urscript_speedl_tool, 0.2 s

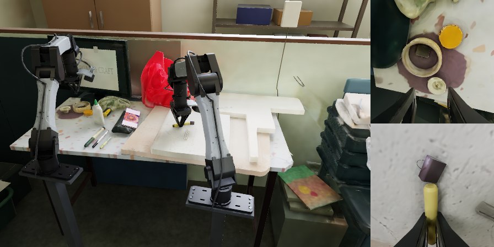R -18 570 982, 0 100 0, 35 0 -94, 13. L -539 504 1202, -1 100 8, 13 8 -99, 40. Camera 630, 0 50 86, 100 -1 0

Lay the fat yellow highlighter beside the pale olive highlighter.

speedl(in_tool([0.003, -0.031, -0.110, 0.11, 0.00, 0.00]), a=5) # right
rq_move(238) # right
speedl(in_tool([0.000, 0.000, 0.000, 0.00, 0.00, 0.00]), a=5) # left
rq_move(153) # left
